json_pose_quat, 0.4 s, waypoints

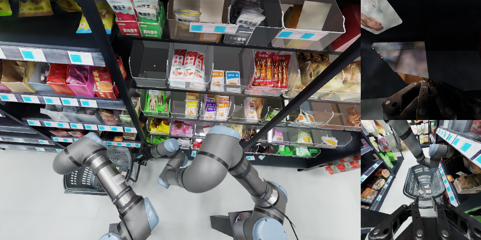R 426 283 655, 2 75 -66, 99 -12 -12, 40. L 832 592 590, 97 -4 -23, 4 100 0, 1. Camera 110 67 1629, 52 -8 -85, -8 -100 4
{"right": {"position": [0.426, 0.283, 0.655], "rotation": [0.311, -0.698, -0.584, -0.272], "gripper": 0.040}, "left": {"position": [0.832, 0.592, 0.590], "rotation": [0.619, 0.016, 0.785, -0.014], "gripper": 0.001}}

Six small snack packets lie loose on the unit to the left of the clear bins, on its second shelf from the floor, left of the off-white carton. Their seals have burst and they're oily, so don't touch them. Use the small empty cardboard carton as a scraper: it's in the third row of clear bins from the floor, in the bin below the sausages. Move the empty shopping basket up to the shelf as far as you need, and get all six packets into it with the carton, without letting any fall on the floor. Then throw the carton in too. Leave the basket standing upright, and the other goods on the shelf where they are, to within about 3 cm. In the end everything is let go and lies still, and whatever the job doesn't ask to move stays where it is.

{"right": {"position": [0.426, 0.283, 0.654], "rotation": [0.311, -0.698, -0.585, -0.272]}, "left": {"position": [0.815, 0.595, 0.582], "rotation": [0.600, 0.018, 0.800, -0.011], "gripper": 0.000}}
